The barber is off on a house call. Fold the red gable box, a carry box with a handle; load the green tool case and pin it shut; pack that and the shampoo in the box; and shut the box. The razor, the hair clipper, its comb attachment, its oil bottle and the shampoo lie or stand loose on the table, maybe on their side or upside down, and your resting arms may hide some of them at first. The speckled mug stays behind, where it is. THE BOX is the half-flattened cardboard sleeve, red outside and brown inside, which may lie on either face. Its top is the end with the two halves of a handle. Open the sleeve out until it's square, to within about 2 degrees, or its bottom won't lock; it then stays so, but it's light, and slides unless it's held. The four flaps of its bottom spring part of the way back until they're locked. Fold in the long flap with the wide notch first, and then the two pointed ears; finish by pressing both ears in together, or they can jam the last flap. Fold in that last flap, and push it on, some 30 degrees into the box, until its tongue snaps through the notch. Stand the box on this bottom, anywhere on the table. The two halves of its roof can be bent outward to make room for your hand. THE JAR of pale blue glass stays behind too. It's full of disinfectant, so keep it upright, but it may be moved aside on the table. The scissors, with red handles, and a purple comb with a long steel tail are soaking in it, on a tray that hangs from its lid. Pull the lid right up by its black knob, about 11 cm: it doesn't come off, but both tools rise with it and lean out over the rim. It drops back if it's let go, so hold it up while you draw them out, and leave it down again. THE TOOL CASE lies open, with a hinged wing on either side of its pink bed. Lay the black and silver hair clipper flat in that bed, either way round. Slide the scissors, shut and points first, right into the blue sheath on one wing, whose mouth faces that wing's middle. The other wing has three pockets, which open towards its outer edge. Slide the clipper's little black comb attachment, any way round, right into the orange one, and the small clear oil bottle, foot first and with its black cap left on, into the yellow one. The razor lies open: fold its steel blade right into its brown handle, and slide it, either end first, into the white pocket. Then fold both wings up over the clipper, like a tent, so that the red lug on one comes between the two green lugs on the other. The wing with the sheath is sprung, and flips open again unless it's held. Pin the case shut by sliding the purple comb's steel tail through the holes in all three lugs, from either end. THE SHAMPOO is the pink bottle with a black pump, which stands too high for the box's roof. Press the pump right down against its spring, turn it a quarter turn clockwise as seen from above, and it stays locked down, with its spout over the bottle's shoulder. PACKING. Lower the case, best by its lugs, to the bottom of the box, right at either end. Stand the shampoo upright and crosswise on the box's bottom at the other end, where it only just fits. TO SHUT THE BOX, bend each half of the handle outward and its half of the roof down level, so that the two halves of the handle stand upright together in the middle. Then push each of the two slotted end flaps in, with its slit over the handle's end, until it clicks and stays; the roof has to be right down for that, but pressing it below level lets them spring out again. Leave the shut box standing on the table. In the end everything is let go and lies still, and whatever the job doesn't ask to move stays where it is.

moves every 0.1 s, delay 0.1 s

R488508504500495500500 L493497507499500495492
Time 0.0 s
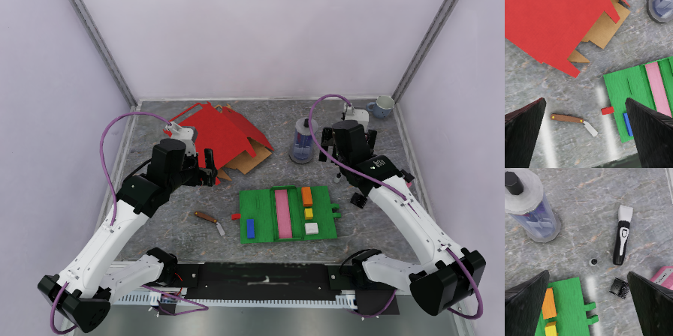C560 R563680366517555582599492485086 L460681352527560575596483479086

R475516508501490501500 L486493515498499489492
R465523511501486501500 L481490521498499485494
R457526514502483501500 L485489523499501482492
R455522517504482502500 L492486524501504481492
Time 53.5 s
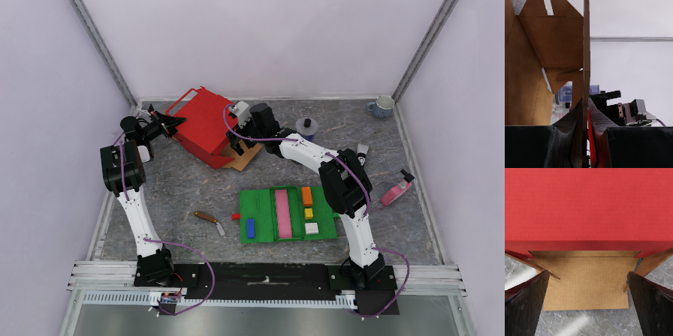C560 R485712401433551554562497579086 L432710424574501567500400501002

R535528511494498494500
R524525507494497495500
R514531505493496495500
R507536503493494495500
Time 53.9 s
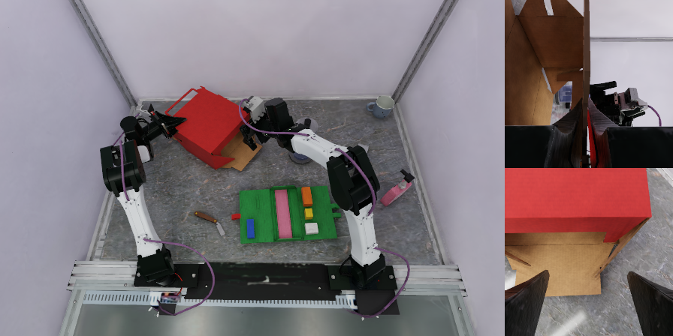C560 R495712408434550556563495577086 L432710424574501567500400501002

R505542501492494494500
R503550496490494493500
R502549493490495493500
R503545493490496493500
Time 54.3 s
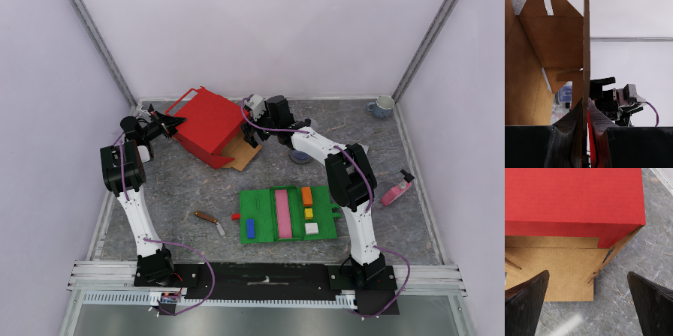C560 R493715410432551554560495580086 L432710424574501567500400501002

R503542492491496494500
R503541492491496494500
R503542492491496494500
R503542493491497494500
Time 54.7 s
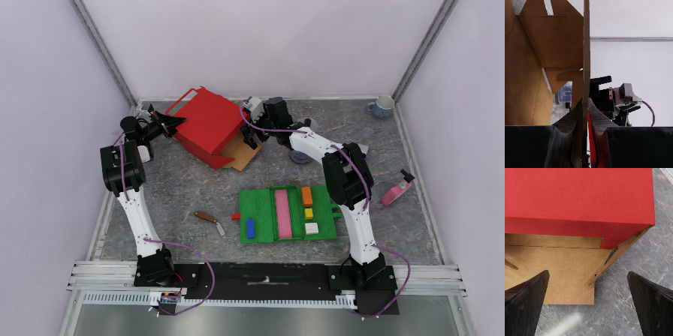C560 R492718410432551552558495581086 L432710424574501567500400501002

R504539492491497494500
R505536491491498495500
R505533491491498495500
R506532491492498495500
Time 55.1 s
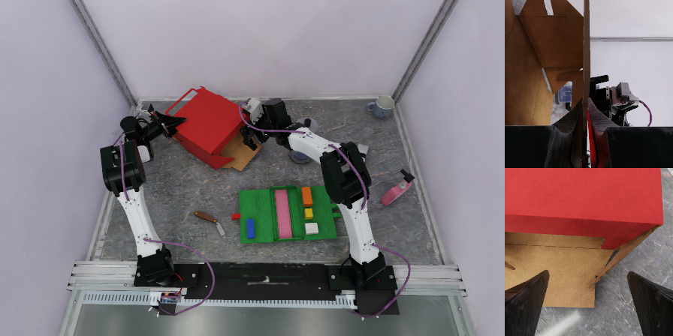C560 R492720411431552551557495582086 L432710424574501567500400501002

R506532491492498495500
R506532491491498495500
R506530491492499495500
R505523492493499496500
R503512494496500497500
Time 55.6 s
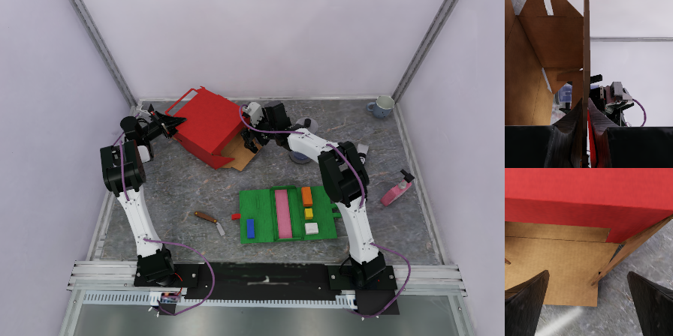C560 R493727409433557547556498583086 L432710424574501567500400501002

R501502497
R500498499
R499497500
R499496501
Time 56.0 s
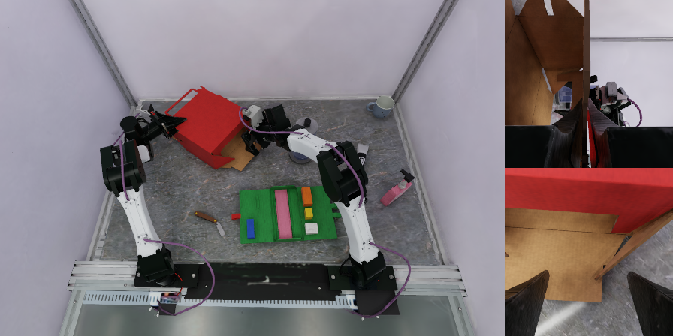C560 R494728408434559546556499583086 L432710424574501567500400501002

R499496501
R499496501
R499496501
R500497501
R500497501
R500497502
R500497501
R500497502
R500497501
R500497501
R500497501
R500497501
R495497500500498501500
R489497498500496501500
R484497497500494502500
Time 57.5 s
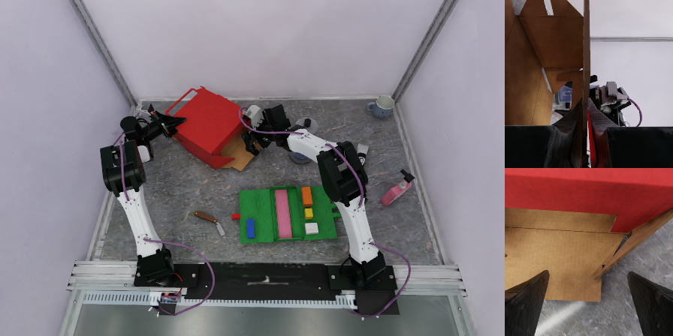C560 R494728409434559546556498583086 L432710424574501567500400501002

R482501495499492501500
R480509489496490500500
R479516485494488500500
R481523481492486499500
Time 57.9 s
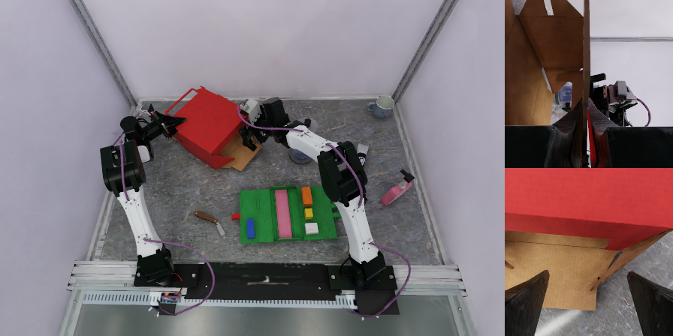C560 R489722411430555546553496585086 L432710424574501567500400501002

R484527479491484499500
R485527477491483499500
R486526475491482499500
R488526474492483499500
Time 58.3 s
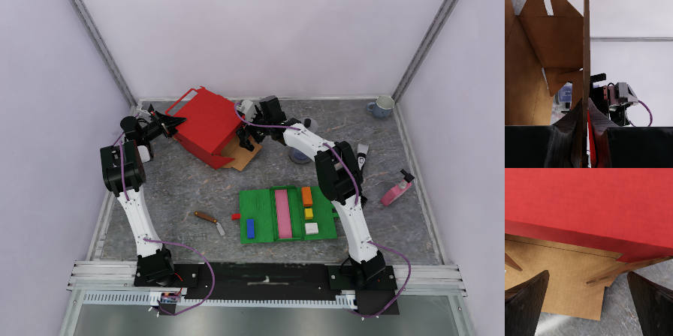C560 R487723409426556538544498590086 L432710424574501567500400501002

R489524474493483500500
R489522475494485500500
R488521476494486500500
R488521478495488500500
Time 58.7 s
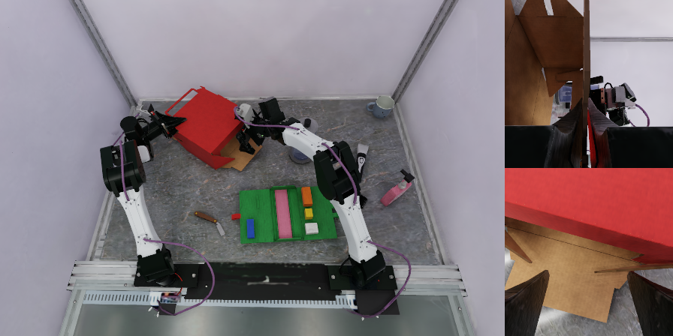C560 R486725406424558530536499593086 L432710424574501567500400501002

R487521478496489500500
R488520480496491500500
R488520480495492501500
R488520480495492501500
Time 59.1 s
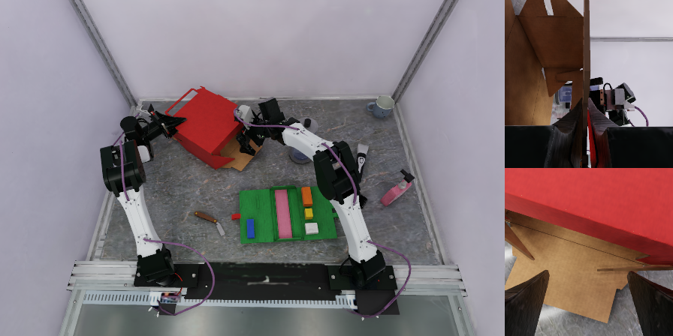C560 R486725405424558529533498594086 L432710424574501567500400501002

R488520480495492501500
R488520480495492501500
R488520480495492501500
R490519482495493501500
R494517488496496500500
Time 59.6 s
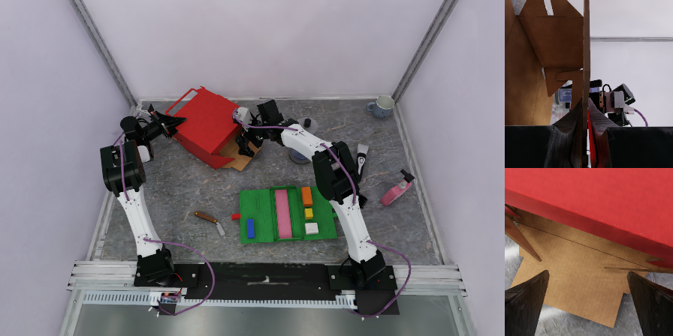C560 R483728401421558523528500596086 L432710424574501567500400501002

R500510496
R506503505
R507499508501503499500
R506498508501503499500
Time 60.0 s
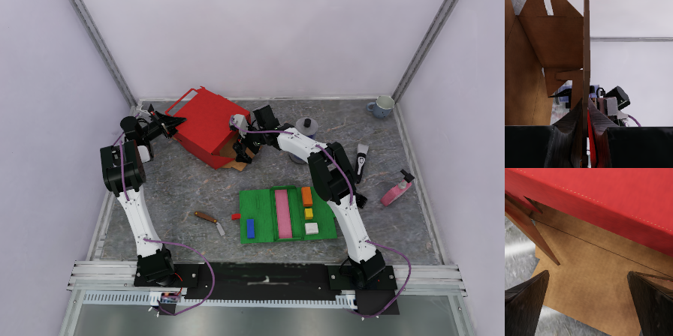C560 R481731398421558518524503597086 L432710424574501568500400501002

R504498506
R504498506
R504498506
R504498506
R504498506
R504498505
R504498505
R503498505
R503498505
R502498504
R501497503
R498497499
R492497493499497501500
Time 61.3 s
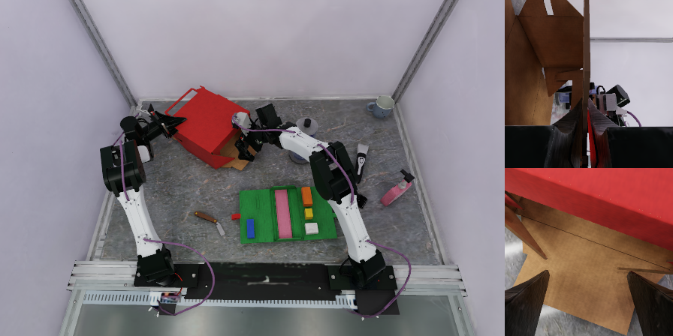C560 R484731402423559523529501596086 L432710424573501568500400501002

R491498491499497502500
R492499492499497501500
R493499492499497501500
R493499492499497501500
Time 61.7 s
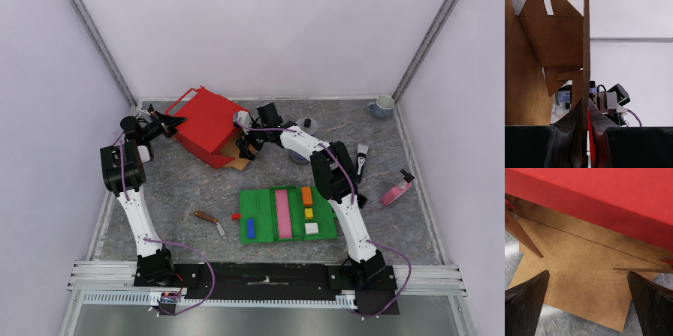C560 R485731402423559523529501596086 L432710424573501568500400501002

R493499493499497501500
R495499494499498501500
R497499496
R499499498
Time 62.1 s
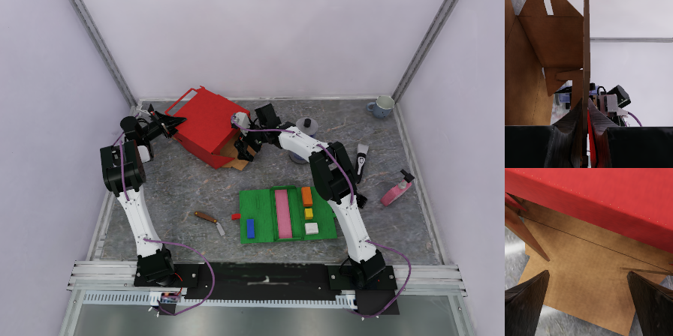C560 R483731401422559521527501596086 L432710424573501568500400501002

hold
hold
hold
R501501501
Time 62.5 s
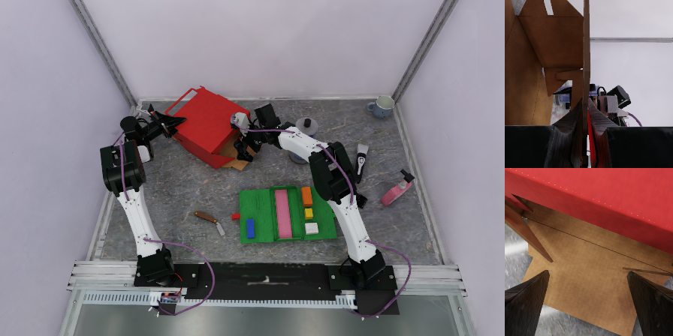C560 R482731400422559521527502596086 L432710424573501568500400501002

R500502501501502500500
R500503501
R500505501501503500500
R499506501502504500500
R499507501502505500500
R499506502502507499500
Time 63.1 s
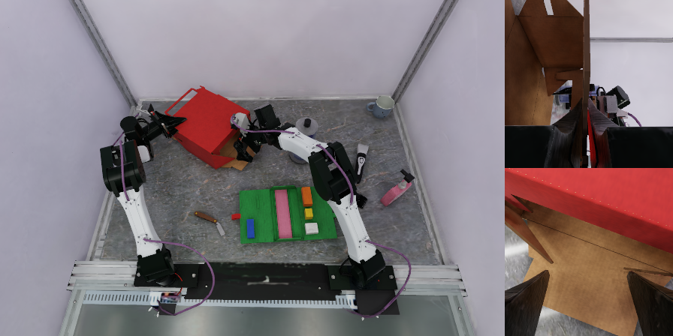C560 R482732400421558521528503596086 L432710424573501568500400501002

R500502504503508499500
R501500507504510499500
R502499508504510498500
R502496510504511498500
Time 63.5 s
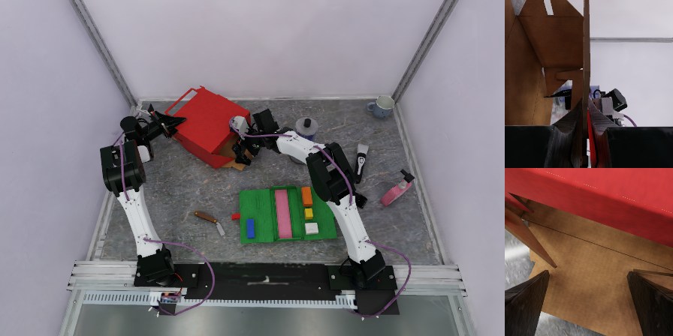C560 R481735399423559523531503595086 L432710424573501568500400501002

R503492511505512499500
R503492511505512499500
R504492511505512499500
R504490512505513499500
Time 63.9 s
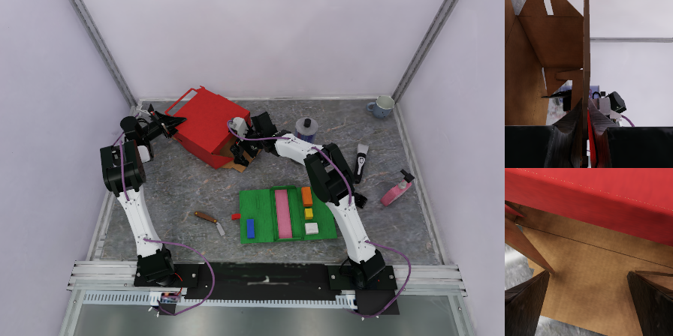C560 R480736399425559528537503593086 L432710424573501568500400501002

R504489512505513499500
R504489511505513499500
R504489511505513499500
R504489511505514499500
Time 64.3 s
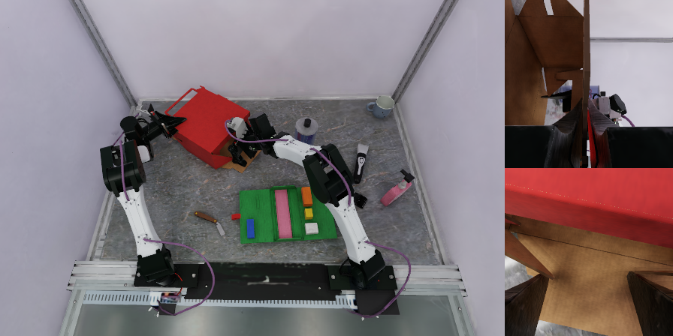C560 R479736400427560533543502590086 L432710424573501568500400501002

R504489512504514499500
R504489512504514499500
R504489512504513500500
R503489513504512500500
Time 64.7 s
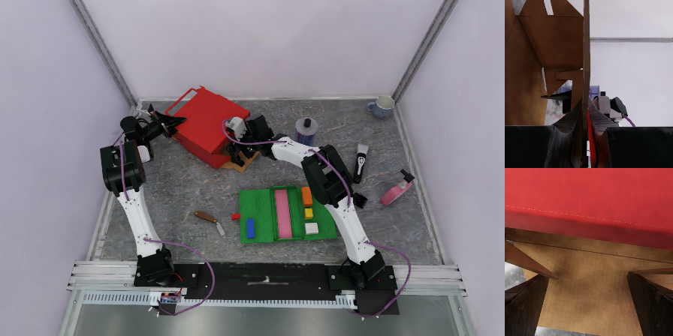C560 R478736401430560539549502587086 L432710424573501568500400501002

R501489513505511500500
R499489515505510500500
R497489516505509500500
R498489515505508500500
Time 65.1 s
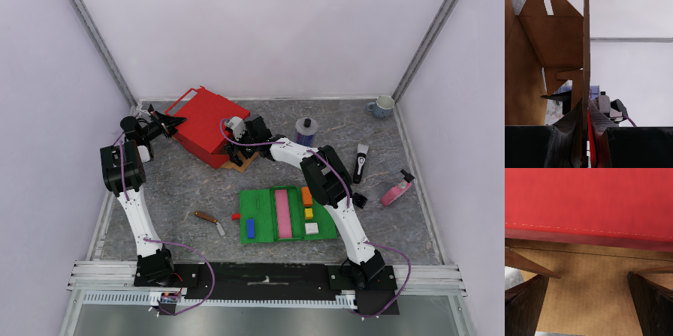C560 R478736401432561542554502584086 L432710424573501568500400501002

R498489515505507500500
R501493514505506500500
R502495513504505500500
R502495513504505500500
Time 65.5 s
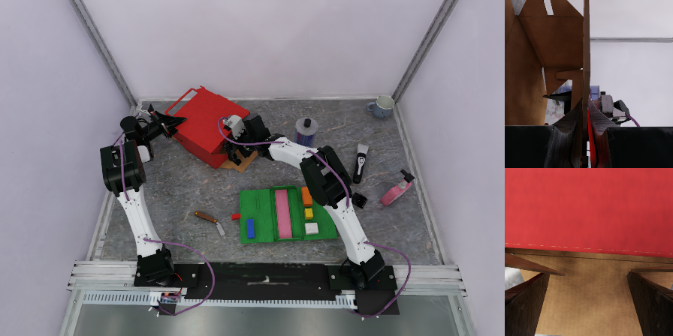C560 R477734402433560543555501584086 L432710424573501568500400501002

R502495513504505500500
R502495512504505500500
R502497509503504500500
R501499506503502500500
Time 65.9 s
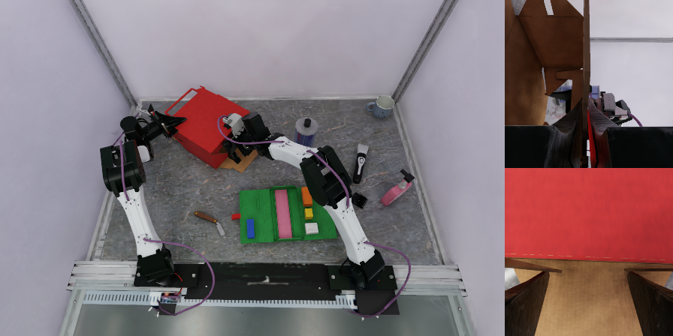C560 R477733404435560547558499582086 L432710424573501568500400501002

R500500504
R499500503
hold
hold
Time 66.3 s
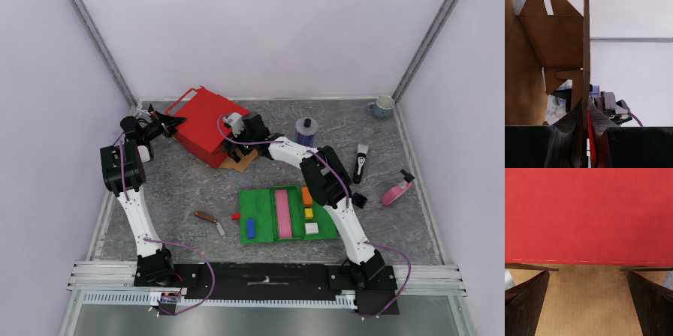C560 R477733405435559548558499581086 L432710424573501568500400501002

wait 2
R502498499
R503495499500501500500
R504493499
R505492498
R507491497
R508490495
R510490494
R511489492
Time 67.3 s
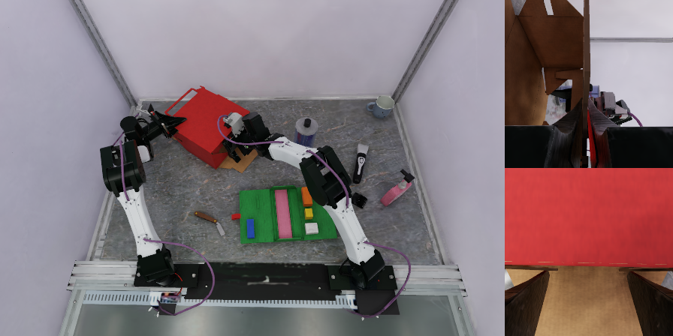C560 R477734405435558548558498581086 L432710424573501568500400501002

R512486491
R511482490
R510479491
R510479491
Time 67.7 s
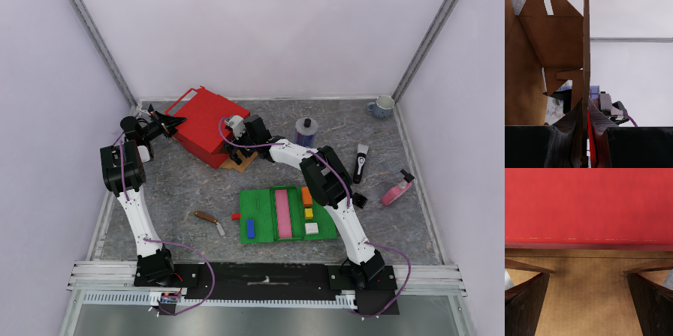C560 R479735403435559548559498581086 L432710424573501568500400501002

R511480491
R512482490
R512483490
R513484491
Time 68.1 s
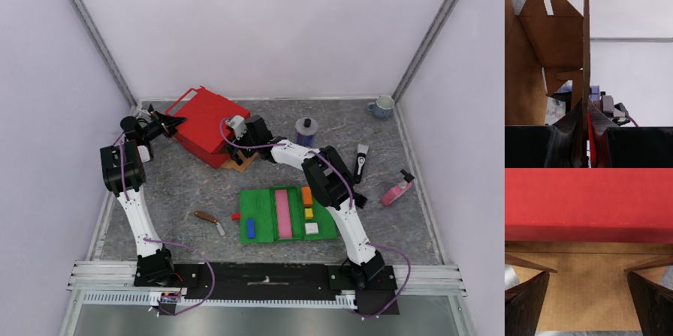C560 R480733402435558549559498581086 L432710424573501568500400501002

R513484491
R513485491
R515483490
R515481489
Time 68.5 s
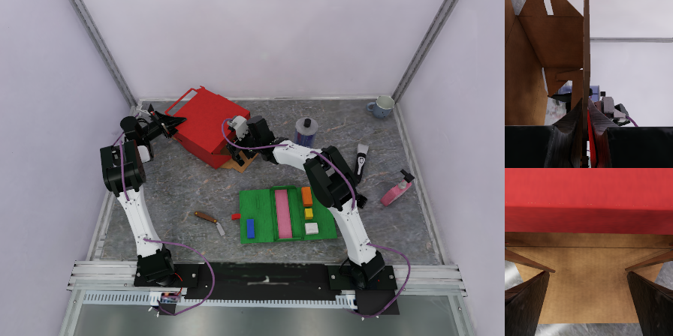C560 R481733401435558549559498581086 L432710424573501568500400501002

R517477488500499502500
R517474488501499503500
R520474482502498504489
R522474477502498505489
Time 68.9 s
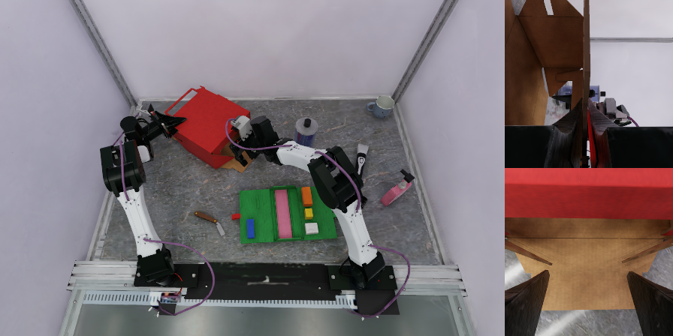C560 R485730399435557551560497580084 L432710424573501568500400501002

R524478469503497506476
R523480467503497506483
R517483473503497506488
R513489479503498506494
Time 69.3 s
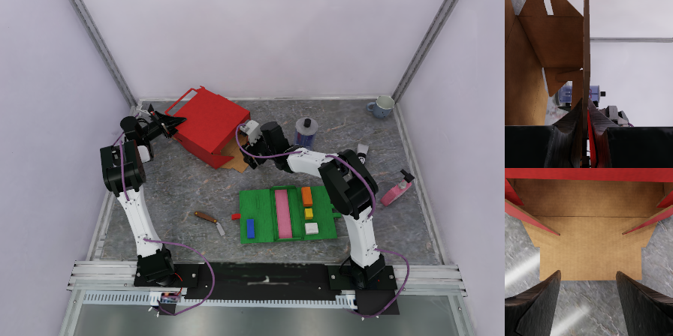C560 R492727391433553552560497580060 L432710424573501568500400501002

R510494483503498506495
R511500482501498504500
R510501484500498504500
R507498488500498504500
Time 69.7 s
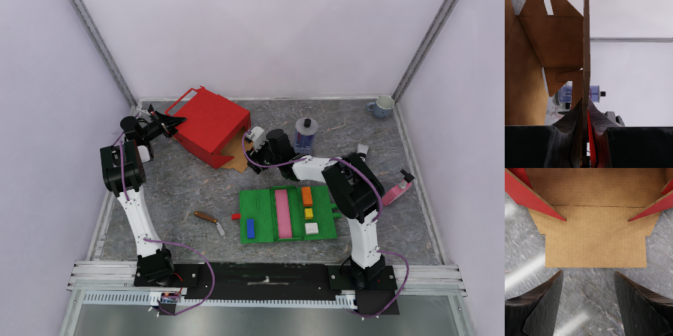C560 R494730388432550553560496580055 L432710424573501568500400501002

R506496490500498504500
R506497489500498503500
R507500488499498503500
R507503487498498502500
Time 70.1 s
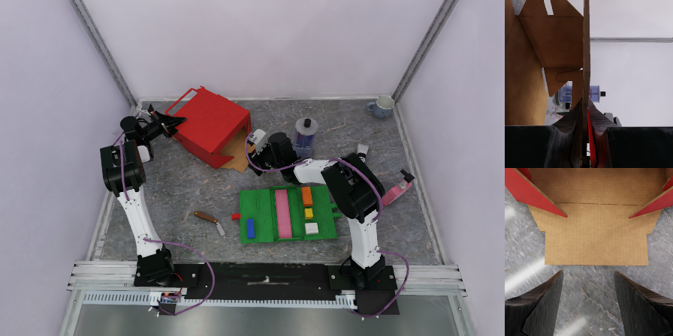C560 R494730387430547554560495580055 L432710424573501568500400501002

R507501488498498502500
R506500490498499502500
R506500490497499501500
R506500490496499501500
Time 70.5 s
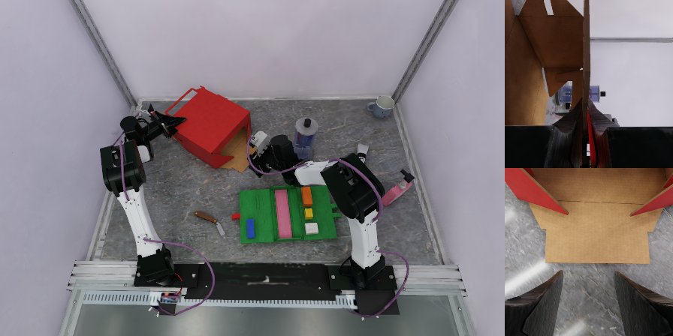C560 R495731387430545555559495580055 L432710424573501568500400501002

R506501490496499500500
R506501489496499500500
R505500490496499500500
R503497493497499500500
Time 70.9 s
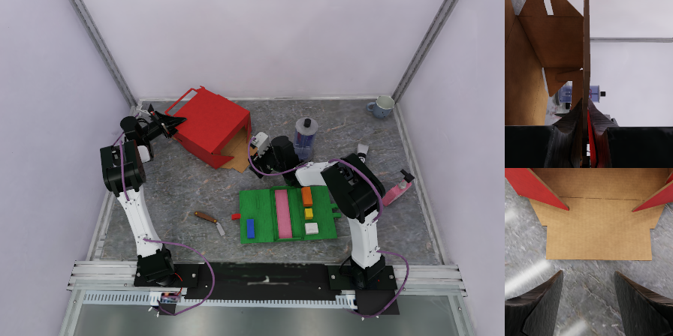C560 R496732385430546554559497580055 L432710424573501568500400501002

R501496496
R501500497
R501504498
R501505498
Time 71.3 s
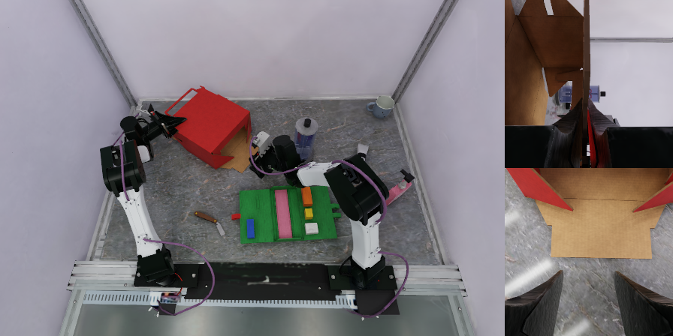C560 R496730385429546553559498581055 L432710424573501568500400501002

R501504499
R501503500
R500502501
hold
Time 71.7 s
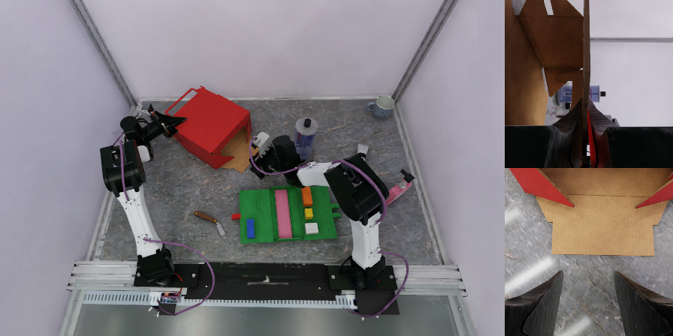C560 R496730384429547552559498581055 L432710424573501568500400501002

hold
L504496497503501504499
L507492495506501508499
L511488492508501512499
L513485491510501514499
L516482490510502515499
L519479491510502514499
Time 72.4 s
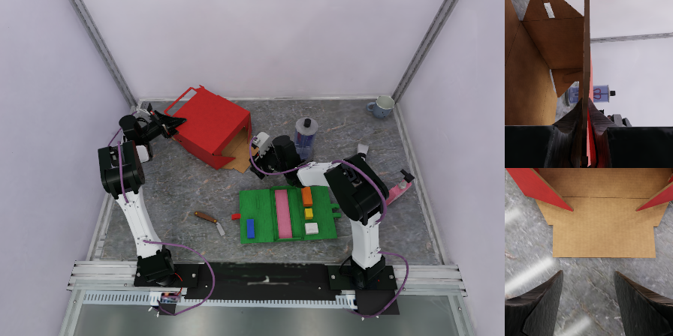C560 R496730384429547552559498581055 L432708422572504569513401493002

L520477490510503513499
L521476490510503513499
L520474490510503512499
L518472490510502511499
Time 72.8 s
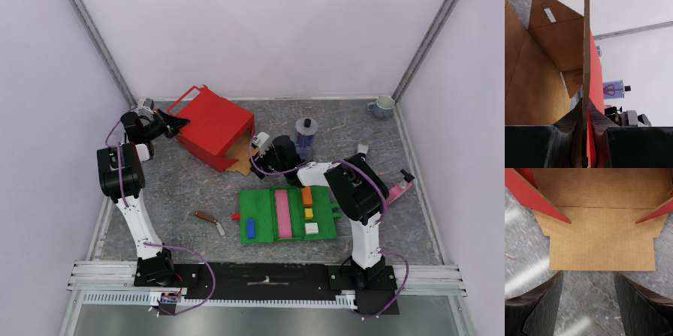C560 R496730384429547552559498581055 L437707419572509568525404485002

L518470490510501511499
L517468491511501511499
L517467492511501511499
L517465493512501510499
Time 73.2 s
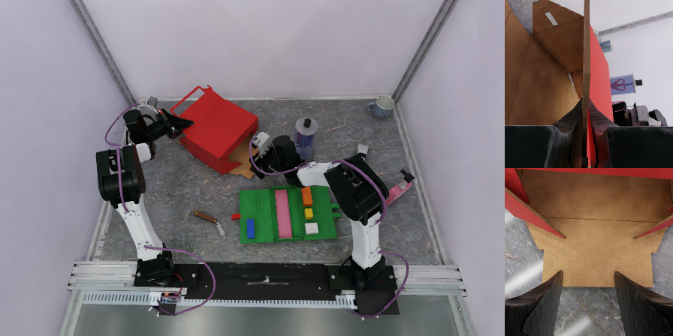C560 R496730384429547552559498581055 L441705416572513568535408480002

L512467495511501507499
L508470498509500504499
L505473500507500502499
R500498501 L503473501506500501499
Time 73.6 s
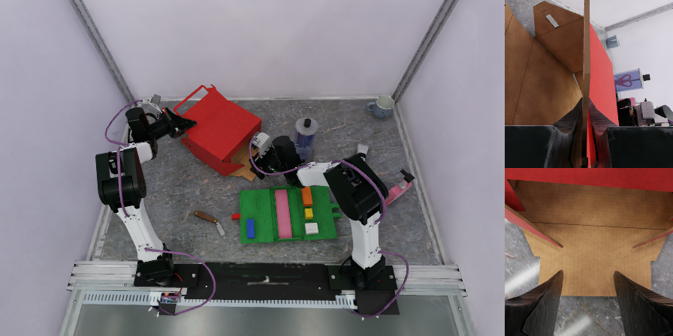C560 R496731384429547552559498581055 L443704414572515568541412477002

R500498501 L500475504504500497499
R500498501 L496477506503500494499
L492480509501500491499
L489483512500500489499
